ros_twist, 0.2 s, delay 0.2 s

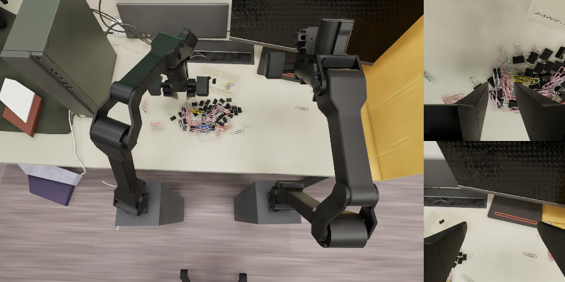R 352 -236 268, 75 -1 -66, 0 -100 0, 86. L 346 87 82, 1 -1 -100, -3 -100 1, 30. Camera -46 -4 772, 32 -1 -95, -1 -100 1

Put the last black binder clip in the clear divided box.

right_twist: {linear: {x: 0.000, y: 0.000, z: 0.000}, angular: {x: 0.00, y: 0.00, z: 0.00}}
right_gripper: {position: 0.086}
left_twist: {linear: {x: -0.071, y: 0.060, z: -0.081}, angular: {x: 0.07, y: 0.09, z: 0.98}}
left_gripper: {position: 0.034}
